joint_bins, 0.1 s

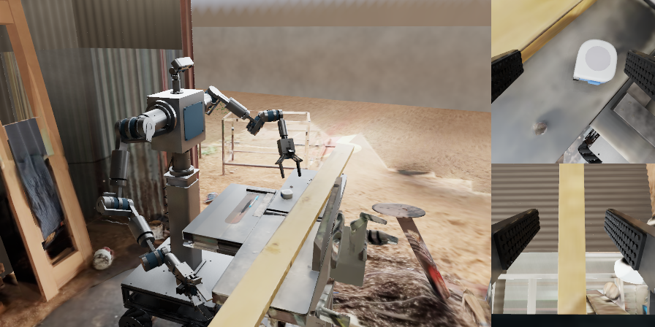R joints 99 -61 -73 -48 35 -21 82, 559 -827 16, 81 -59 0, 0 1 -100, 64. L joints -140 -70 151 -95 -48 72 -14, 593 129 98, 32 -41 -85, -73 -68 5, 92. Camera 992 -1672 847, -32 88 -34, 94 34 0

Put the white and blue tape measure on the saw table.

128 128 128 128 128 128 128 180 124 120 130 135 127 134 132 255
